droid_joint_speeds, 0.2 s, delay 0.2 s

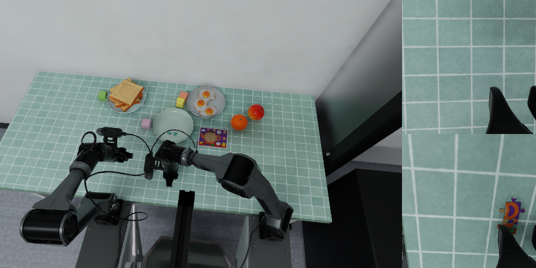R joints 68 124 -90 0 61 -25, 155 90 27, 0 0 -100, 100 6 0, 26. L joints 2 59 -23 -5 38 7, 194 299 82, 35 0 -94, -1 -100 0, 29. Camera -153 -37 979, 46 3 -89, 9 -100 2

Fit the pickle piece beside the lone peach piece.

[0.03, -0.02, 0.14, 0.00, -0.12, 0.14, 0.73, 0.00, 0.00, 0.00, 0.00, 0.00, 0.00, 0.70]
